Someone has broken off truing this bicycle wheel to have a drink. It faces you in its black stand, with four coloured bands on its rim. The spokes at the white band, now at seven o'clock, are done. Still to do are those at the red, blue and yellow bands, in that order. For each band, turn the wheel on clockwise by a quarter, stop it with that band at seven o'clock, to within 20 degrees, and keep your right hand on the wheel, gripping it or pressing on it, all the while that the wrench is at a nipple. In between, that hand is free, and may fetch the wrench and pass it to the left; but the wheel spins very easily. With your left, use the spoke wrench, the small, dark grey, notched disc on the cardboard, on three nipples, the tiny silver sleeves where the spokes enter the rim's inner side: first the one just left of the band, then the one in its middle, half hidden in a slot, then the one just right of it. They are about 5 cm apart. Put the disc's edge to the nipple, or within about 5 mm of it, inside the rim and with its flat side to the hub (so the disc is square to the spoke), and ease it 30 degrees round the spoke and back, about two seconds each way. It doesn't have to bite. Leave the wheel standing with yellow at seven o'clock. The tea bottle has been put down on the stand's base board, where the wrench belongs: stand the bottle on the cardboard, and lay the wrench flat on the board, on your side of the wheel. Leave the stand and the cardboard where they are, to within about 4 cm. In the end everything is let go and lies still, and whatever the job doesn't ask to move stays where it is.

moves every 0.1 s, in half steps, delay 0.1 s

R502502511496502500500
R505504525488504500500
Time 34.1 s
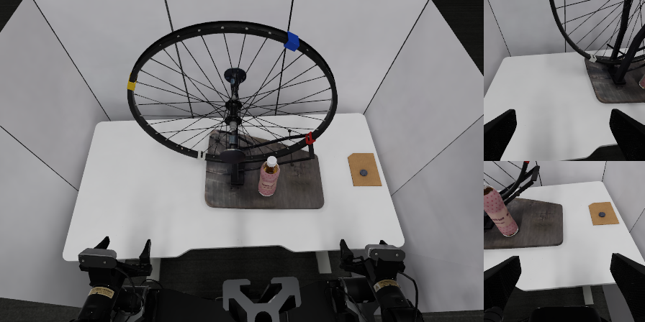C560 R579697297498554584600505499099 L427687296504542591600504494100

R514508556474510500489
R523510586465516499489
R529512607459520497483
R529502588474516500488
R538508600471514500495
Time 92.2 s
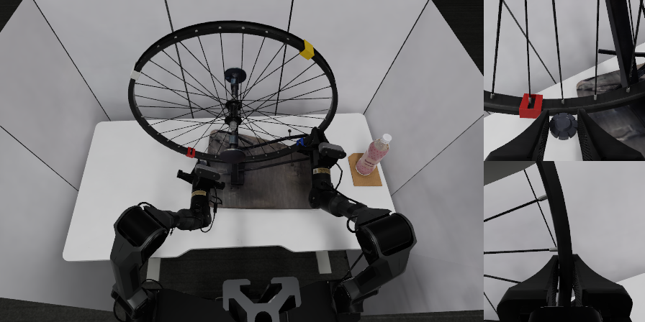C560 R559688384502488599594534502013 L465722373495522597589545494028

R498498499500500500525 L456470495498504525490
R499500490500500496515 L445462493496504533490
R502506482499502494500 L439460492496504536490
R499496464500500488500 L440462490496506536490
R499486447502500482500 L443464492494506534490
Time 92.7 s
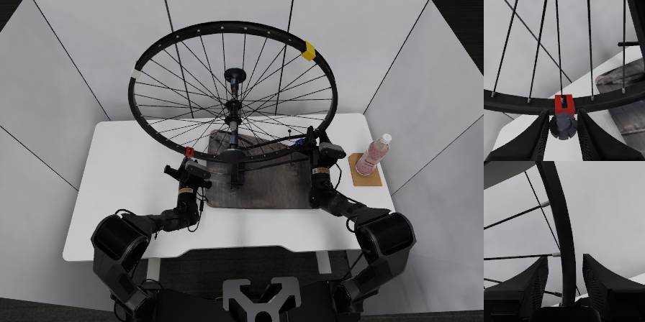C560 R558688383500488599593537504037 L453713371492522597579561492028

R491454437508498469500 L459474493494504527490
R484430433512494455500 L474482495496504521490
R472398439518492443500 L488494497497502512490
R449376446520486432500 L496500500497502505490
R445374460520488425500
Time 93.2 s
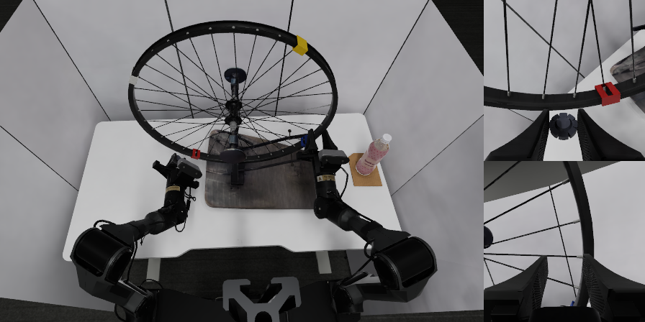C560 R553671372490479597598512513038 L447709370492523597570570489028

R444372469520488425500
R442370475521490423500
R442370479523492424500
R443370485523496424500
R444370488523498424500
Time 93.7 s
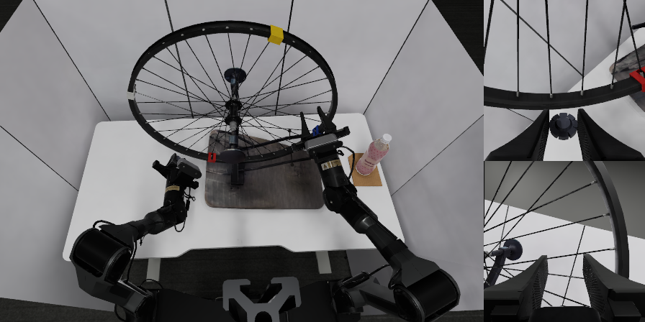C560 R542644369471473592593468520038 L447709370492524597570570489028

R446374491523502424500
R448378493524502425500
R448390503524506425500
R446402513521508426500
R450422518520510432500
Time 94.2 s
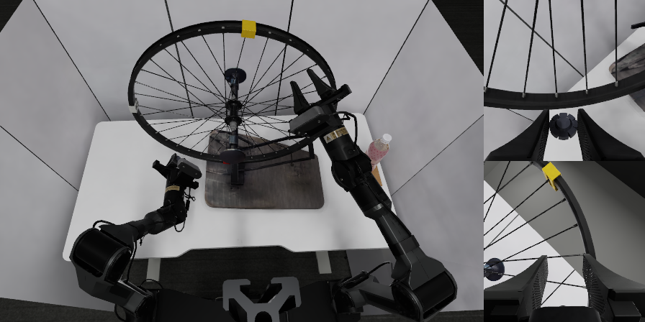C560 R530611368456474586563423509038 L447709370492524597570571488028

R454436520518512438500
R465462518513510454500
R473480516508508465500
R484498511504506479500
R491506506501504487500
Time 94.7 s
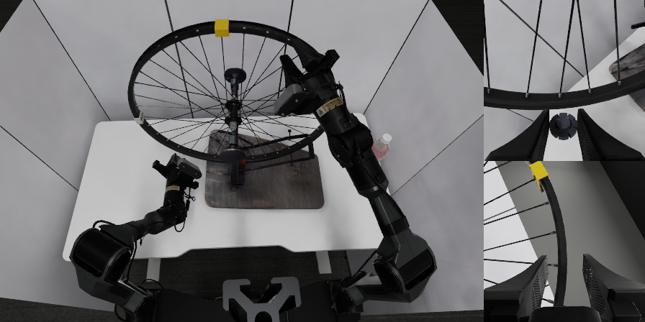C560 R523600371453478586539408498038 L447709370492524597570571488028

R496510502501502491500
R499508502499500494500
R499508502
R497508501
R497506501
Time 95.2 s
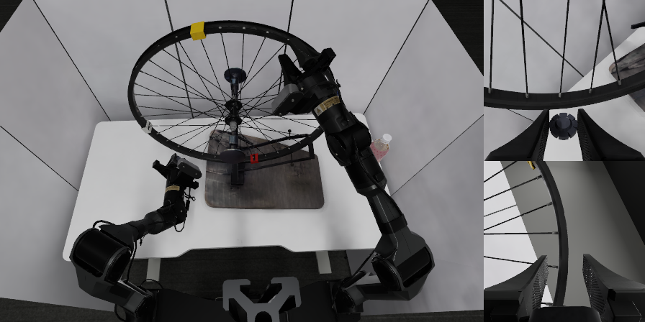C560 R522600371453479586536407497038 L447709370492524597570571488028

R497504501
R499504502
hold
hold
hold
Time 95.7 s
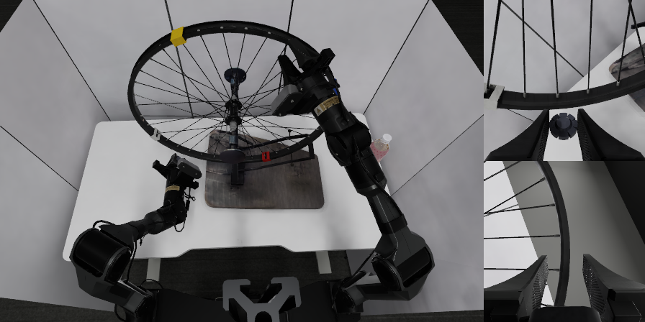C560 R522601371453480586535406497038 L447709370492524597570571488028

hold
hold
hold
hold
hold
